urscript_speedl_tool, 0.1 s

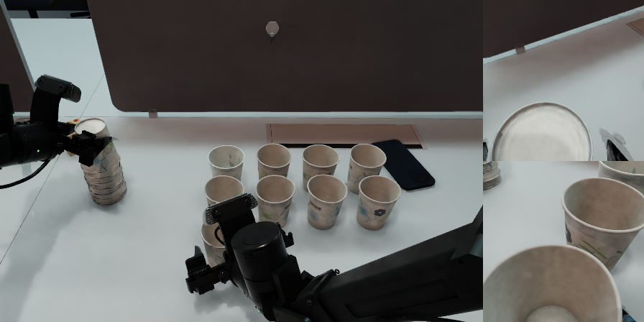R -30 528 413, -41 42 81, 89 0 46, 85. L -271 430 574, 44 43 79, 87 -1 -49, 75. Camera 583, 0 65 76, 100 0 0

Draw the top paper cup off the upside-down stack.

speedl(in_tool([-0.002, -0.002, -0.019, 0.00, 0.00, 0.00]), a=5) # right
rq_move(1) # right
speedl(in_tool([0.014, 0.010, -0.009, -0.04, -0.02, 0.02]), a=5) # left
rq_move(112) # left
